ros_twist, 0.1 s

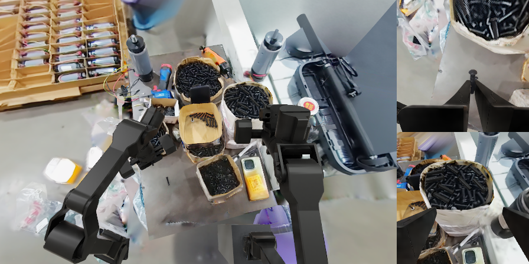R 347 -229 292, 77 0 -63, 0 -100 -1, 85. L 273 119 121, -3 2 -100, 51 -86 -3, 4. Camera 76 -38 858, 39 -1 -92, -1 -100 0

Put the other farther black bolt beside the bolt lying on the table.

right_twist: {linear: {x: 0.000, y: 0.000, z: 0.000}, angular: {x: 0.00, y: 0.00, z: 0.00}}
right_gripper: {position: 0.085}
left_twist: {linear: {x: -0.161, y: -0.049, z: -0.187}, angular: {x: 0.00, y: 0.00, z: 0.00}}
left_gripper: {position: 0.000}
